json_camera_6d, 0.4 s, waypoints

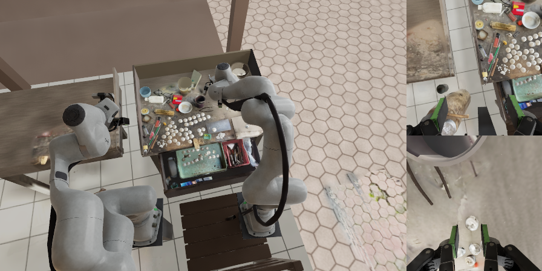R 117 -218 1493, 2 47 88, 15 -88 46, 37. L -397 -55 997, -3 1 100, 100 -7 3, 88. Camera 1238, 0 -47 -88
{"right": {"position": [0.117, -0.218, 1.493], "rotation": [-0.989, -0.119, 0.086, 0.145, -0.876, 0.461], "gripper": 0.037}, "left": {"position": [-0.397, -0.055, 0.997], "rotation": [-0.066, -0.998, 0.009, 0.997, -0.066, 0.029], "gripper": 0.088}}

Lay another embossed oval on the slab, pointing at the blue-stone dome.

{"right": {"position": [0.115, -0.218, 1.500], "rotation": [-0.991, -0.115, 0.068, 0.133, -0.877, 0.461], "gripper": 0.036}, "left": {"position": [-0.397, -0.055, 0.997], "rotation": [-0.066, -0.998, 0.009, 0.997, -0.066, 0.029], "gripper": 0.088}}
